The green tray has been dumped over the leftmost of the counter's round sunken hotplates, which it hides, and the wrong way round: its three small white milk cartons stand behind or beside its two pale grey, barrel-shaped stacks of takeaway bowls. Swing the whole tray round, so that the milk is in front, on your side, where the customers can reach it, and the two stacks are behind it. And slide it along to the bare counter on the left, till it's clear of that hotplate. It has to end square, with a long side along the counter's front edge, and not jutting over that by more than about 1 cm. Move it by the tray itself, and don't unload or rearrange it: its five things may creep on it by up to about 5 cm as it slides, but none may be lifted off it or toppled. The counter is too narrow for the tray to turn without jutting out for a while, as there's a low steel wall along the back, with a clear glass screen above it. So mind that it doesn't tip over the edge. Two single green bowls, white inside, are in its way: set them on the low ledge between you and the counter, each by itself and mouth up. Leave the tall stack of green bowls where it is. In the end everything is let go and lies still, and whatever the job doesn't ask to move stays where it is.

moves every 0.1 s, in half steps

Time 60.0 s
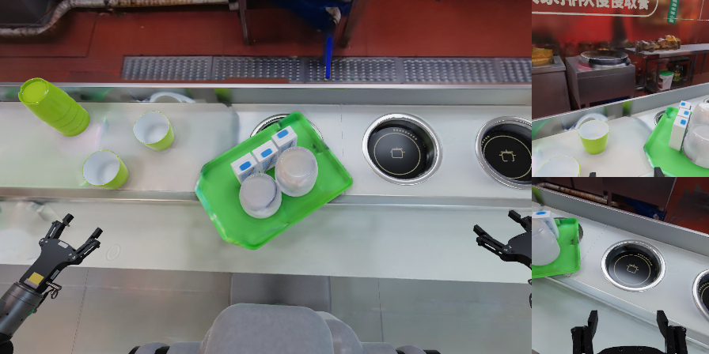C571 R607660283471557577593498536071e608672172 L396661282540525588591498459071e407682163

L487512517492498501500
L474526532484496501500
L459544553474496504492
L448554567468494504492
L443562578462494504489
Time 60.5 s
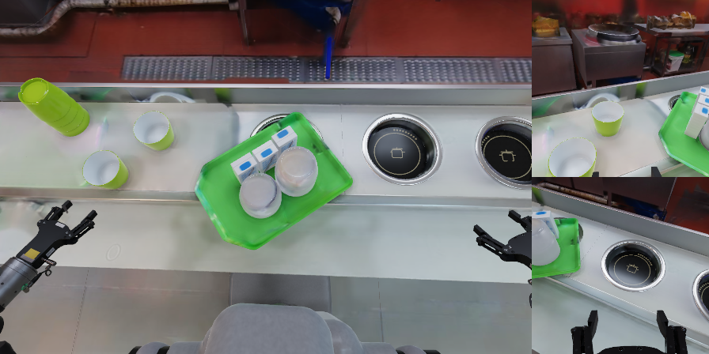C571 R607660283471557577593498536071e608672172 L386670294535543583593493465063e394674171

L439566580460494505493
L439566582460494505490
L437568582460492503493
L437568582460492505490
L435568582460494505493
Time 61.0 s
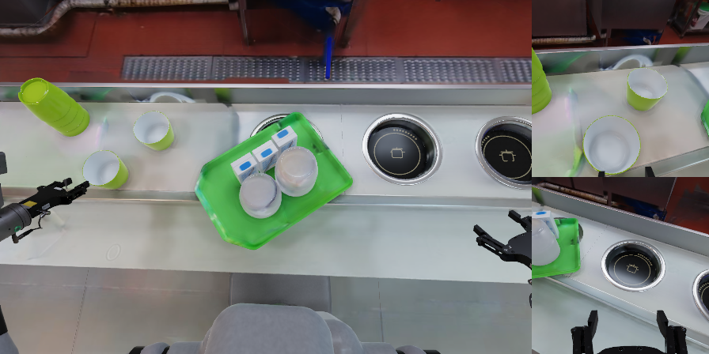C571 R607660283471557577593498536071e608672172 L370687315528570565596485475048e377658195

L445558574464494504492
L450552563468494504495
L467538544478496501495
L476528530484496501500
L487516513492498501500
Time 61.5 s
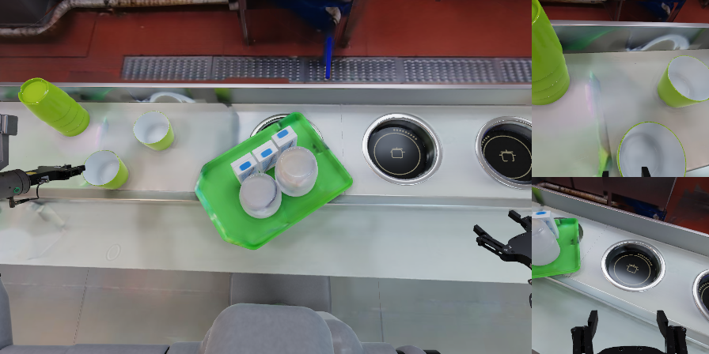C571 R607660283471557577593498536071e608672172 L361696327524583551597482482040e373649218

L496508504
L498504498
hold
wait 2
L505528512
L510552525
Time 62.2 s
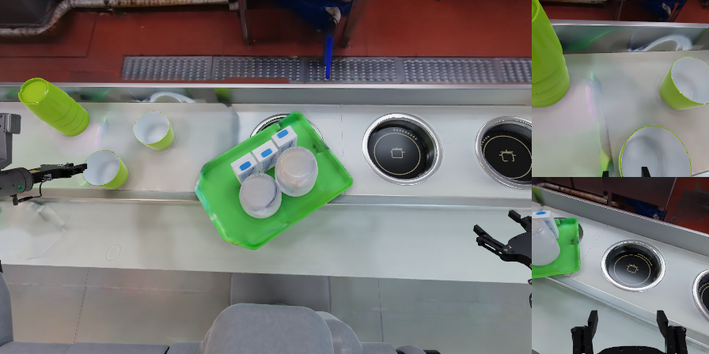C571 R607660283471557577593498536071e608672172 L361699330524583551597482483040e373648220

L510562523496500502493
L507554522496500502493
L505530512498500500464
L502512502498500500467
L500502500500500500481
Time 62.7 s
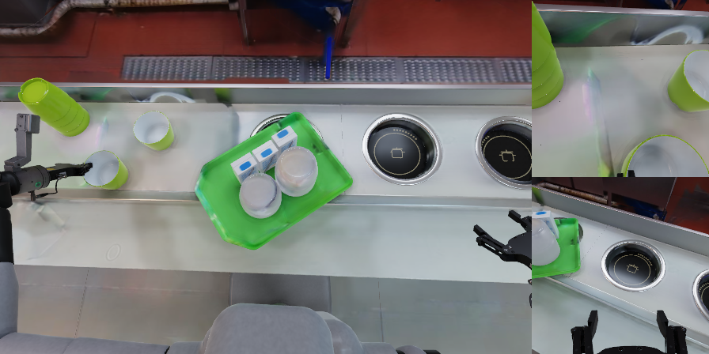C571 R607660283471557577593498536071e608672172 L363708333524583549597482483005e373648223

hold
hold
hold
L496486492
L489470483
L487458483
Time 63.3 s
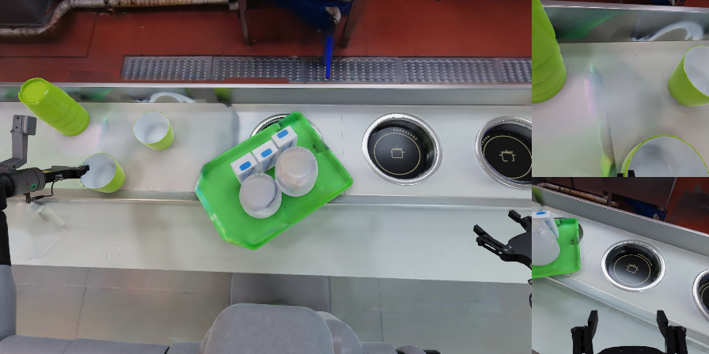C571 R607660283471557577593498536071e608672172 L361705330524584548597483483005e373648222

L491452487
L498468494
L500482502
L502492504
L502492504
L502492502
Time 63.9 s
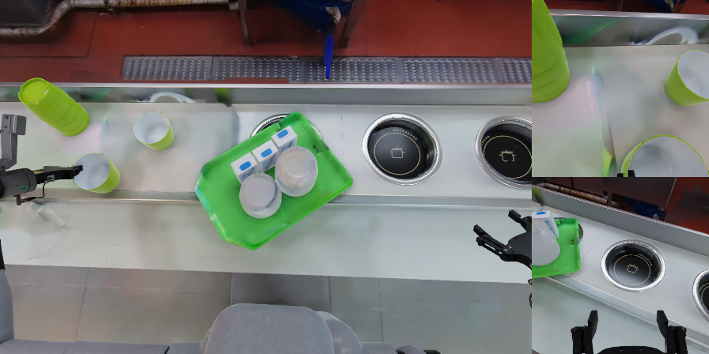C571 R607660283471557577593498536071e608672172 L360701329524584549597482483005e373648220

L502492502
L502494502
hold
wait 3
L489500477500494500496
L475498453500490500496
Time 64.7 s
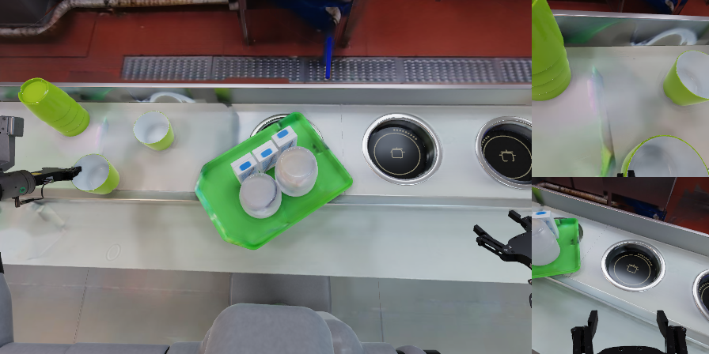C571 R607660283471557577593498536071e608672172 L359700326523584550597482485005e373649217

L457496425500484500496
L452494405502478500496
L447494391502476500496
L443494385502476500496
L443506385502472500496
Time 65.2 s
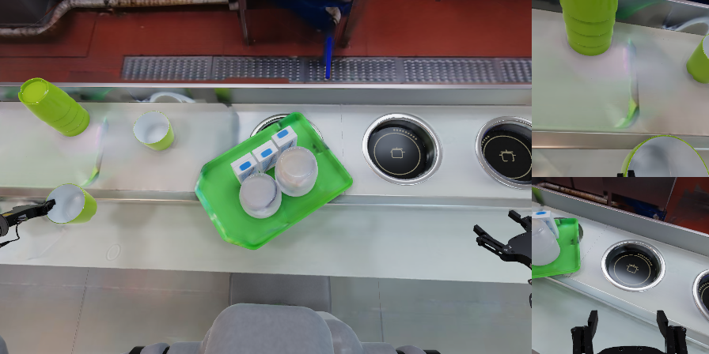C571 R607660283471557577593498536071e608672172 L347699303514583553598483502005e375656197

L443520383500470500496
L456558411500480500496
L468588440500490500496
L488614469
L495618488
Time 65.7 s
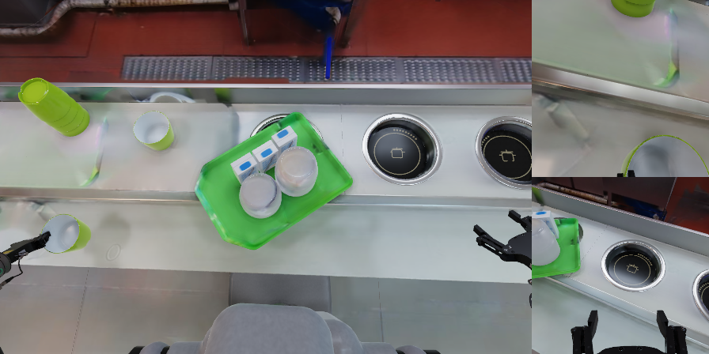C571 R607660283471557577593498536071e608672172 L337718284505583555597483516005e382663183

L504608500
L504594500
L502566500e496502506
L500544500e496496506
L500522498
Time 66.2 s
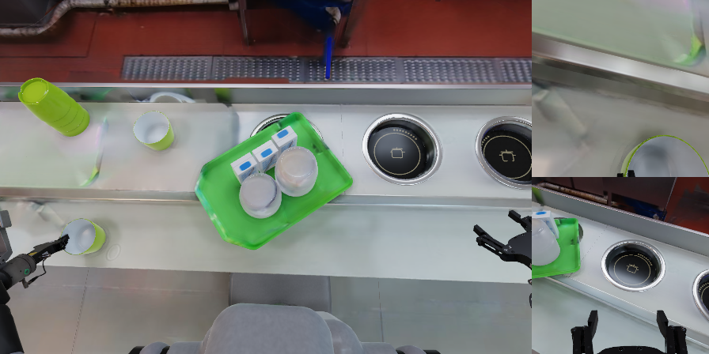C571 R607660283471557577593498536071e608672172 L337735285505583555597483516005e382666184

L500510496
hold
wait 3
L500502500500498500522
L500502500500500500522
L502502500500500500516
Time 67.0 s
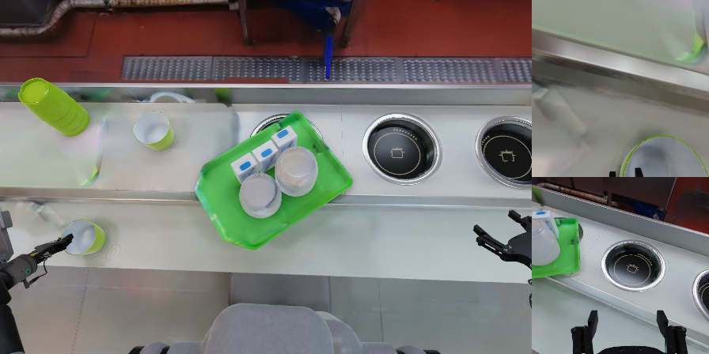C571 R607660283471557577593498536071e608672172 L337736284505583555597483517024e382666184

hold
hold
hold
hold
L500472502
L500442504
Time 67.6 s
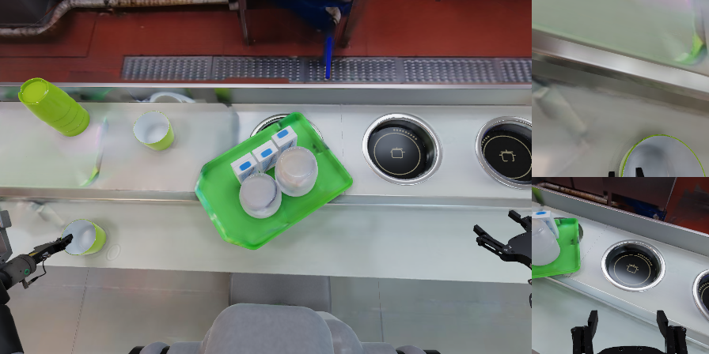C571 R607660283471557577593498536071e608672172 L337733284505584555597482518025e382666184

L503406514
L509388521
L527384548504506502506
L542394567506510502506
L564416586506514502507e477474544
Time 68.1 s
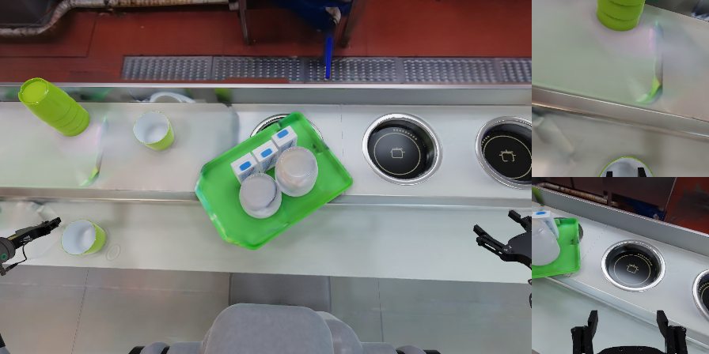C571 R607660283471557577593498536071e608672172 L342710292507583555597482515030e380662187

L572432598508516501500e475472552
L576456599506518502506
L577466601506518502505
L581472605506516500500
L581478607506514500500
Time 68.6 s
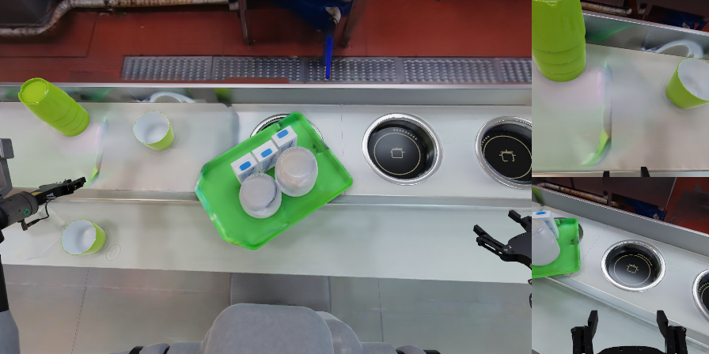C571 R607660283471557577593498536071e608672172 L364697321516579559598481499038e374655204

L579486607504514502500
L579494605504512502500
L579500605504512502500
L579508605502512502500
L570510596502512502500
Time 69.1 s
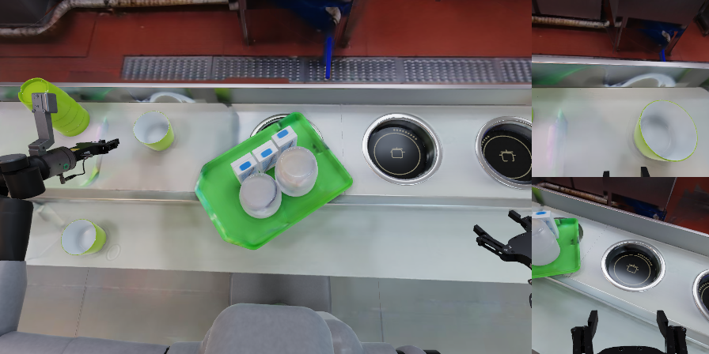C571 R607660283471557577593498536071e608672172 L384695348522576561598482488038e374645226

L563512584502510502500
L546512561500506502500
L533510542500506502500
L513506521
L504504506
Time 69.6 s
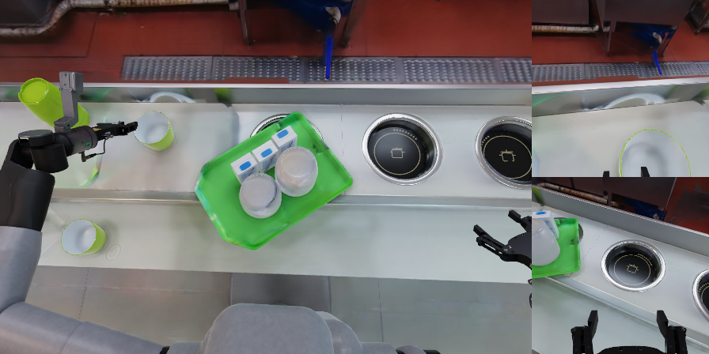C571 R607660283471557577593498536071e608672172 L393696360524575561597483482038e377641238

hold
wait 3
L505528512
L510552523
L511562523498500500494
L511556519498500500494
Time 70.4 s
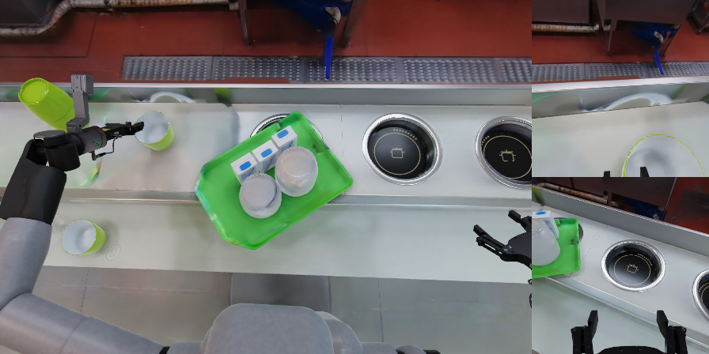C571 R607660283471557577593498536071e608672172 L394705364524575562597483483035e379642243

L507532510498500500464
L502512502498500500467
L500500502500500500481
hold
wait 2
L499484490
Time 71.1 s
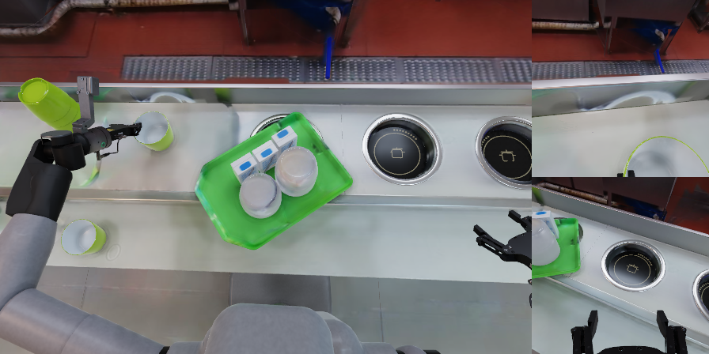C571 R607660283471557577593498536071e608672172 L395708365524575561597483483005e380643245

L497468482
L495456482
L495452484
L497468492e495488484
L498484500e500488494
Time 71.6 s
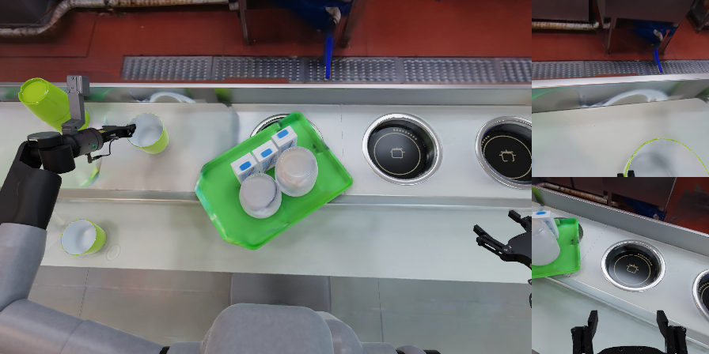C571 R607660283471557577593498536071e608672172 L394701360524576561597483483005e378641240

L500494502
L502494502
L502494502
L502494502
L502496502
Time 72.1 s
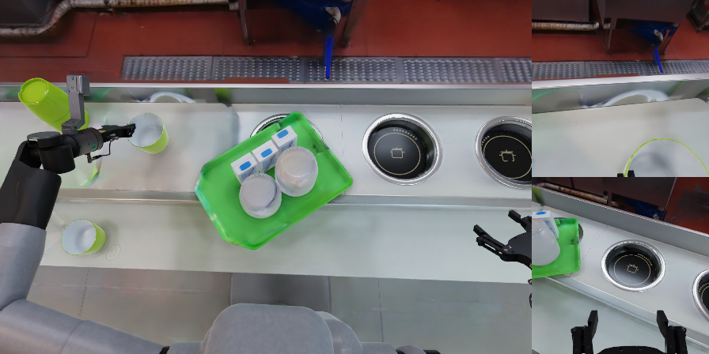C571 R607660283471557577593498536071e608672172 L394701360524576561597483483005e377641239

hold
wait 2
L494498476
L489498451500498500497
L481498419
L480496399500496498497
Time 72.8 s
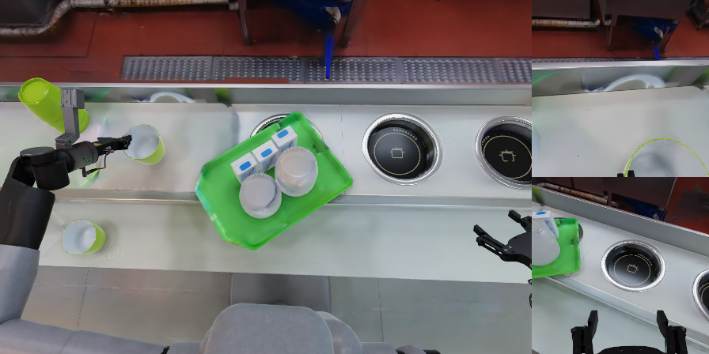C571 R607660283471557577593498536071e608672172 L392700351524576561597483483005e375643230

L477492383
L474490377502496500497
L476490375502494498497
L476490377502494498497
L474492377504494500497
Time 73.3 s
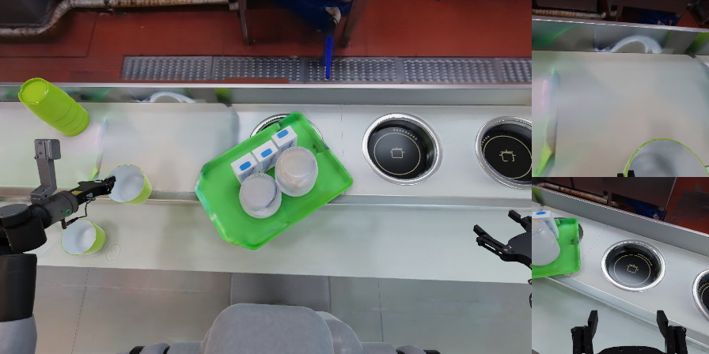C571 R607660283471557577593498536071e608672172 L385699317521576562598483487005e377660197

L474492375502494500497
L474512373500494498497e554498378
L472526376500494500497e564478378
L474570399496494502497
L484596433
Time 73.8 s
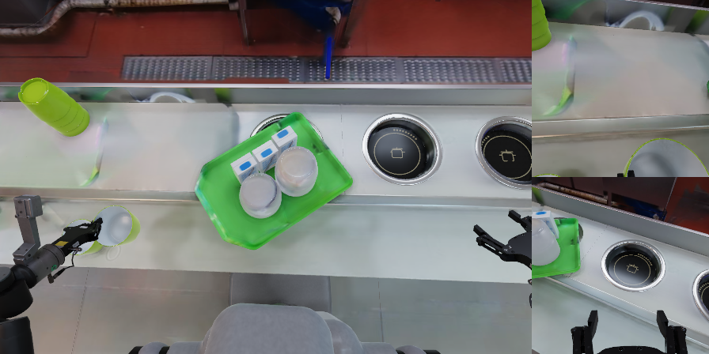C571 R607660283471557577593498536071e608672172 L379706290518574564598484490005e390663171

L496616462
L499622484
L502610494e504538508
L502594498e505544510
L502558504
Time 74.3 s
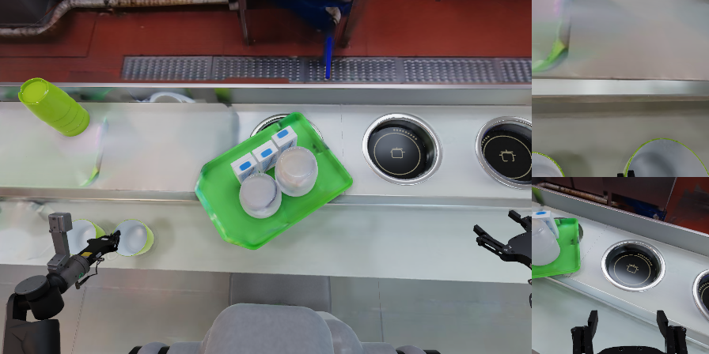C571 R607660283471557577593498536071e608672172 L379732287519575563598483491005e392668170

L500540500
L498520500
L498508498
hold
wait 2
L498502500498500500522
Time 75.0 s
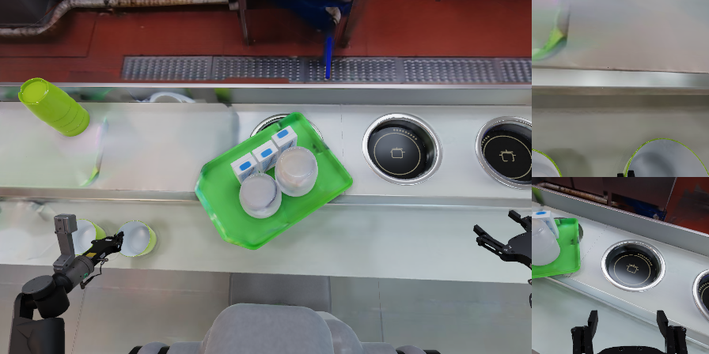C571 R607660283471557577593498536071e608672172 L379736287519575563598482491006e392669170

L498500500498500500522
L500500500500500500517
hold
hold
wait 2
L500472500
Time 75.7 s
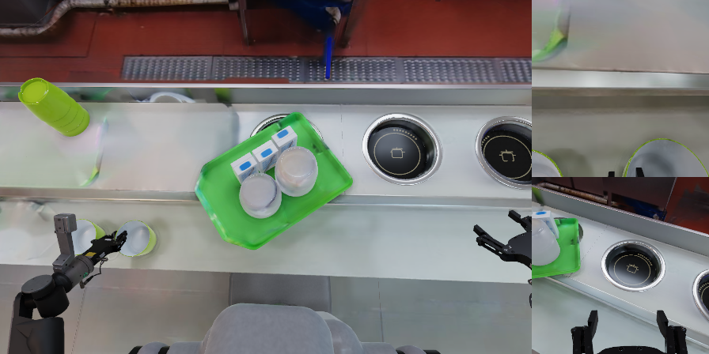C571 R607660283471557577593498536071e608673172 L379735288519576563598482491026e392669170

L500442502
R487514509504498502494 L509406513
R471530520508496503494e481504479 L521386519
R448552533513492509485e470518476 L552398537518504503500
R438574540513490511488 L580416555536508504500
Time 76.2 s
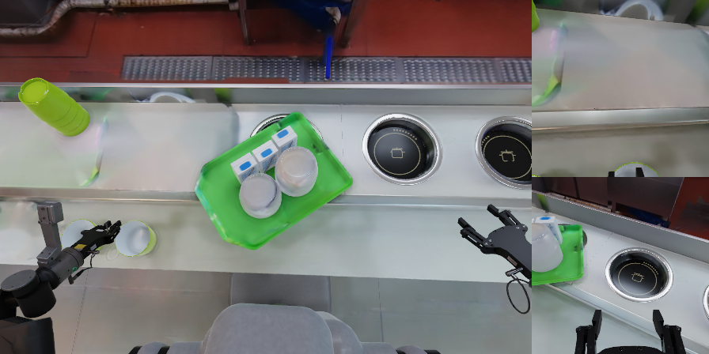C571 R600667288467550580592498540059e604676170 L386713293520571568598484489026e393670170

R425578545517488513480 L608454557542510499492
R421578549519488515486 L622478560544512499492
R419580549519488515479 L630494560540512497489
R419580549517488515486 L630494560540512497493
R417580549517486515480 L630494560540512497492
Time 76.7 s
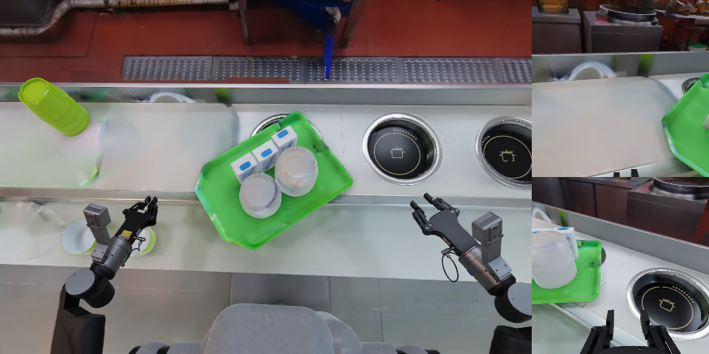C571 R583685300455533583588499548031e598686169 L412707308525543587597492476013e399680169

R417580549517486515486 L630496560540512495495
R415578549517488515482 L628500564540514495491
R411572552519488515488 L623506570540514497494
R419554545506482504487 L592512556506520508500
R430542538492478493493 L563512540475526516500
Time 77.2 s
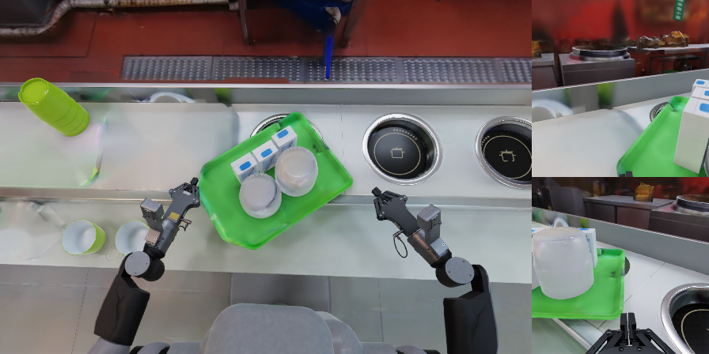C571 R561704313442519579580500560000e601693181 L442710324538523590592500461000e394691188

R440526536481472477500 L542496537466530526500
R444526532472468468500 L540496538464532528500
R444514532474468466500 L535496542466530528500
R446512529474468468500 L531496542466528528500
R456504527478472471500 L524494539471524522500
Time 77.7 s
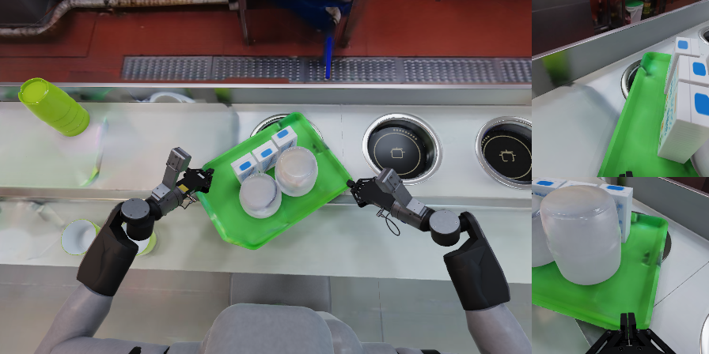C571 R546712320433552552561500579000e618684209 L452713331549562562578501437000e382685218

R466498526482478473500 L520490537479520517500
R473496522489484483500 L514494529485514513500
R481490521495490488500 L511492521491508509500
R491492513498496494500 L505494512496504504500e498482526
R494492506 L502496506e495484508
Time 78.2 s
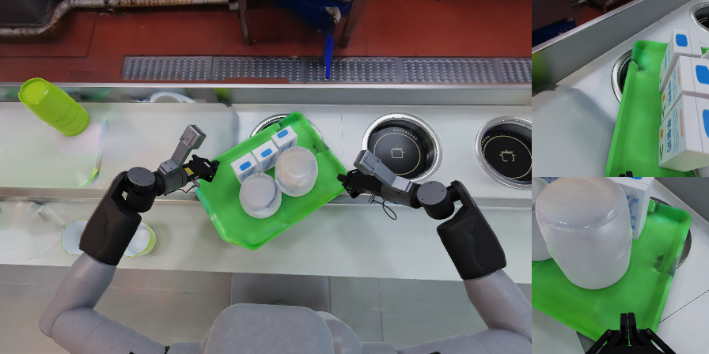C571 R541712323435564541553500585000e620680225 L455713336549572550572499430000e383682234

L496500502
hold
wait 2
R500516498 L500516500
R500532496 L500532500
R500538496 L500544496
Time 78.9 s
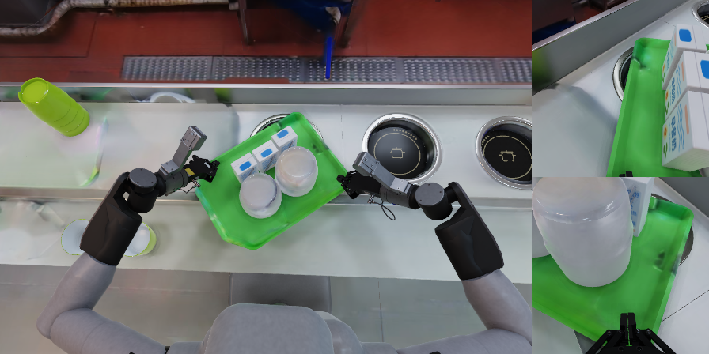C571 R541716323435564540553500585000e620681225 L455716336548572550572501430000e383681234

R502536496 L500542496
R503522492 L492526504
R503510486500498500500 L483512515
R497500482500494500500 L478502535500502500500e497482522
R493498478500490500500 L475498550500504500500e502482536
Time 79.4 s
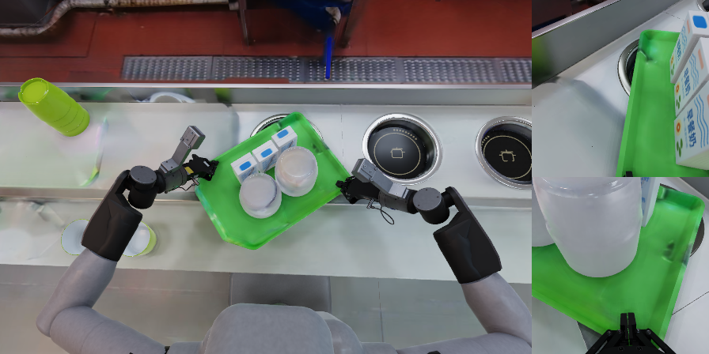C571 R541719320434564538550500586000e620681223 L453721340550572548570499429000e384681236

R479498477502488500500 L472498566500506502500
R471500478500486500500 L469498582500506504500
R456502475500484500500 L478498590500506502500
R448504477500484500500 L484498593502504502500
R442504476498482500500 L486498591502504502500
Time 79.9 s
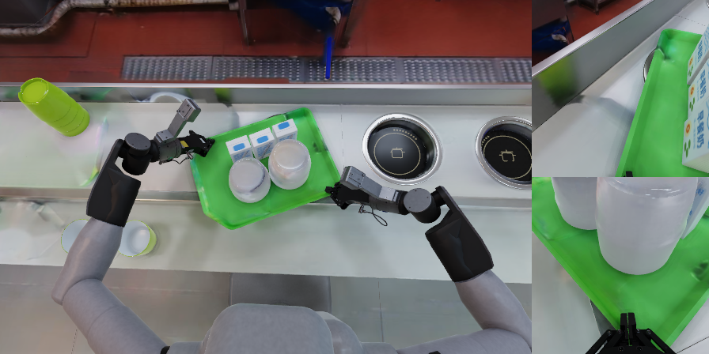C571 R532719315429564531539499592000e618683226 L449721359553572544564499423000e390678252

R438504478496482500500 L489498587500506502500
R439504482498484500500 L491496581500506502500
R439502484498484500500 L495496574500504502500
R447500485498488502500 L498498560500504502500
R455500489500490502500 L497498550
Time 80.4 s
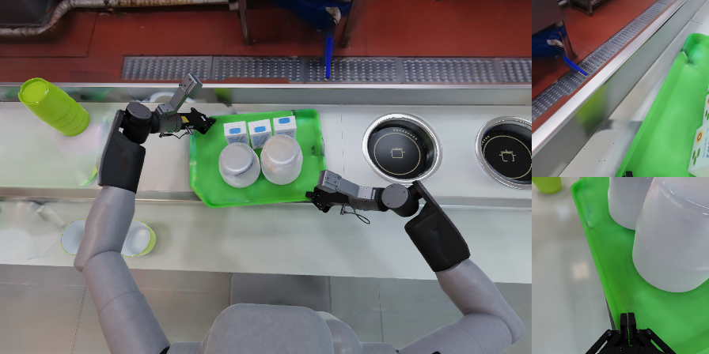C571 R519719312426564522528499596000e613689233 L449720375556573540559499419000e401674267

R471502492500492500500 L496500534500500502500
R479502491498494500500 L496500524
R490504495 L494472502
R496504494 L491442487
R498504494 L470444444506508494500
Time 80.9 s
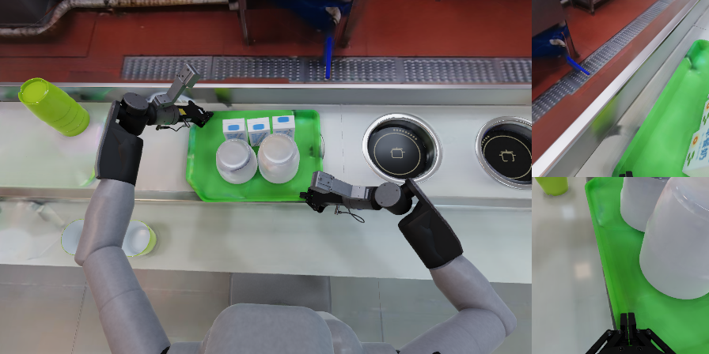C571 R515719312426564519524499597000e611690235 L448713376556572540558500419000e401671267

R498502494 L450462405509514487500
R500504494 L430496380507512488500
R500504494 L438504372509512487500e420516373
R498502496 L457510362505518490500e436502380
R498502496 L471512358501524492500
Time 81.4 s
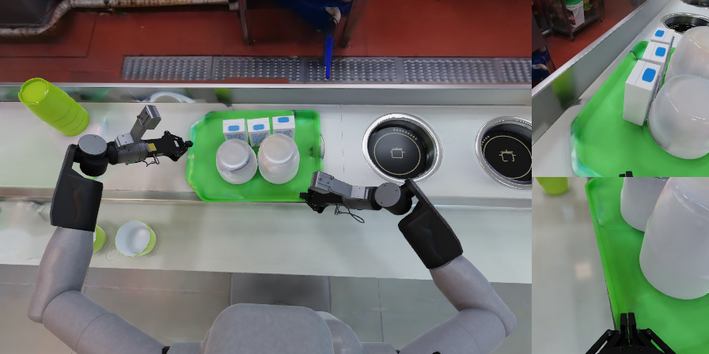C571 R515719311426564519524499597000e611690235 L436709350569562538548500412000e383672243

L493510356502528494500
L501512358500526496500
L527516360500530496500
L546518367500532496500
L571522389498530496500
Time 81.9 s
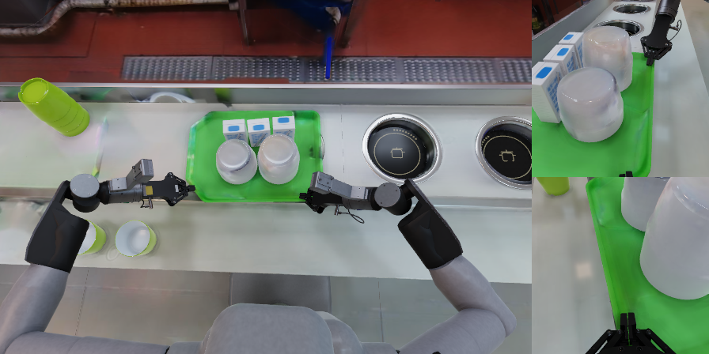C571 R514719311425564519524500597000e611690235 L443711313581556518521501402000e374659223

L586526410498528496500
L578518437498522496500
L557512458498514496500
L529506480500508498500
L511506491e502514500
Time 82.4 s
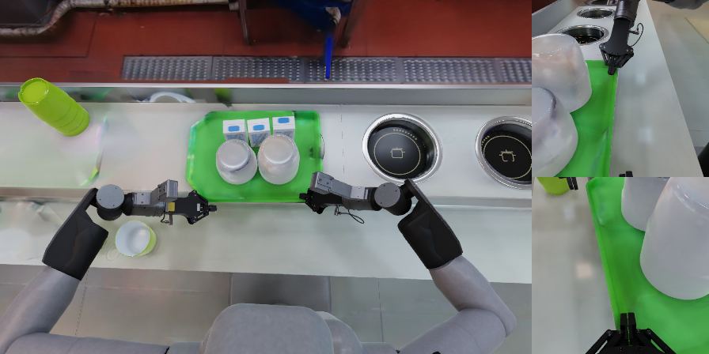C571 R514719311425564519524500597000e611690235 L456714301584554506507500400000e374660222

L502502498
hold
hold
hold
R516500503 L514512499
R532500506500502500500 L528524500
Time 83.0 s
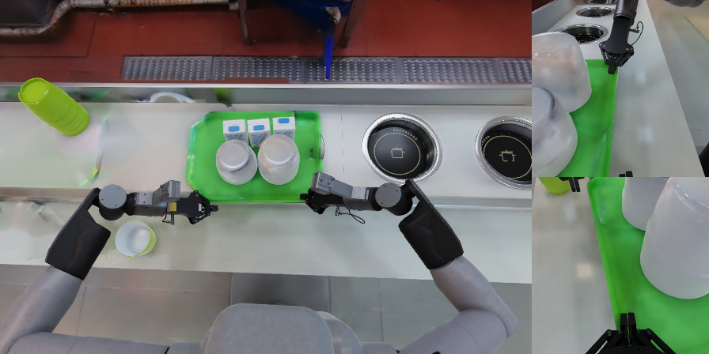C571 R516719311425564518524500597000e612690235 L458715302584555506507500400000e374662222

R541500507 L534526498
R537498510 L532522496
R522496503 L516512505
R510496495 L505504512
R499498482502496500500 L493500520500496500500
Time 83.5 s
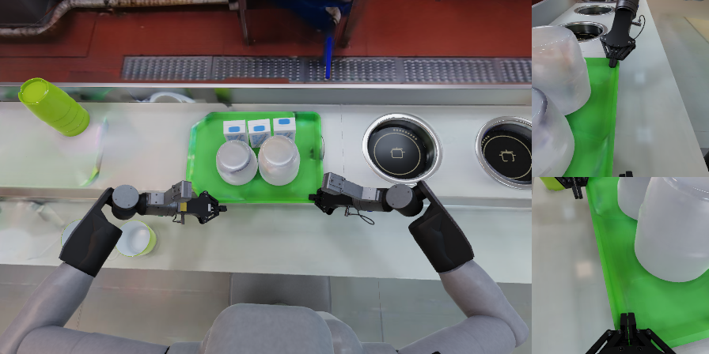C571 R521720310426564519525500597000e614687232 L462719302584554505507500400000e376667225

R492498470500492500500 L487498523500492500500
R483498459500490502500 L482498525502490500500
R477500451500488502500 L476498530502486500500
R471502446500488502500 L472498532502484500500
R467500446500486502500 L470500530502484500500
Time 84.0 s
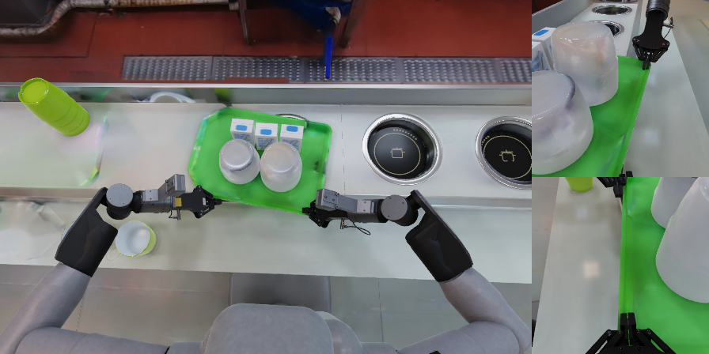C571 R515719299423563512515499599000e615687229 L458719308583554513516500401000e375666224

R461500448500486502500 L470500530500484500500
R457500451500486502500 L470500530500484500500
R451498453498486502500 L472500532502484500500
R449496455498486504500 L474502532502484502500
R445494459500484504500 L476502532500484502500
